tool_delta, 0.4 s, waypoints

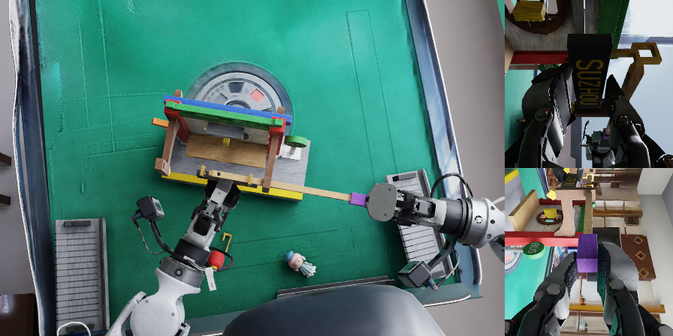R 189 884 101, -98 1 19, -1 -100 -2, 18. L -46 928 135, 43 -2 90, -3 -100 -1, 27. Camera 1147, 0 98 17, 100 0 0

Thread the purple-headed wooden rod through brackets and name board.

R500500500500500500482 L496501502500500500473
